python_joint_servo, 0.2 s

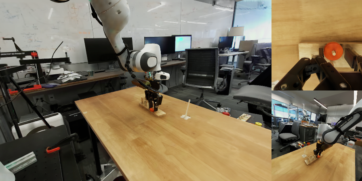R joints 18 49 -2 -95 1 143 20, 643 196 28, -1 0 -100, 7 100 -1, 42. Camera 202 -355 360, 49 82 -30, 85 -53 -6
arm.servo_j([0.322, 0.848, -0.029, -1.657, 0.023, 2.501, 0.350])
arm.gripper.move(0.042)

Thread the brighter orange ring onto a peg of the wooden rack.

arm.servo_j([0.323, 0.772, -0.030, -1.720, 0.022, 2.487, 0.347])
arm.gripper.move(0.051)
